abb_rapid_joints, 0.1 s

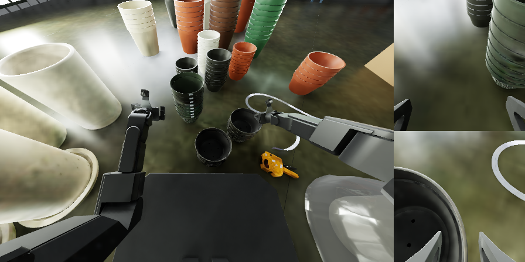R joints -44 39 78 -43 -72 8 7, 677 -376 184, 69 17 -70, 24 -97 0, 40. L joints 8 -9 0 96 1 -1 -46, 612 263 330, 85 7 -52, 0 -99 -14, 99. Torso joints 323. Base. Camera 218 24 768, 50 1 -86, 1 -100 -1
T_ROB_R: MoveAbsJ [-44.5,39.3,77.6,-42.8,-71.6,8.3,7.2], vmax, fine, tool0;
T_ROB_R: g_MoveTo 40.2;
T_ROB_L: MoveAbsJ [7.6,-9.0,0.3,96.5,1.3,-1.3,-45.5], vmax, fine, tool0;
T_ROB_L: g_MoveTo 99.4;
Set_torso [322.6];
Set_base [0.0,0.0,0.0];

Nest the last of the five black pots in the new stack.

T_ROB_R: MoveAbsJ [-44.5,42.3,77.6,-51.9,-71.9,2.3,12.1], vmax, fine, tool0;
T_ROB_R: g_MoveTo 41.5;
T_ROB_L: g_MoveTo 99.2;
